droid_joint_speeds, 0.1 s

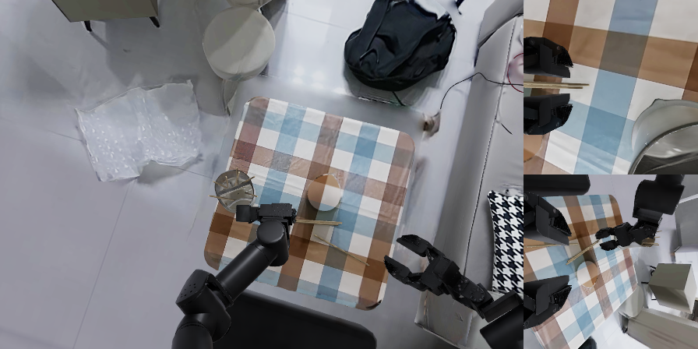R joints -43 -74 76 -114 -46 10 21, 385 -155 283, 28 71 -64, 93 -37 0, 47. L joints -21 13 -40 -65 140 -37 57, 400 132 29, 4 -17 -98, 97 24 0, 25. Camera 289 194 1520, 15 4 -99, 28 -96 1

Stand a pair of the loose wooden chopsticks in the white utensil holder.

[0.00, 0.00, 0.00, 0.00, 0.00, 0.00, 0.00, 0.40, -0.14, 0.08, -0.29, 0.11, 0.34, -0.04, -0.19, 0.69]
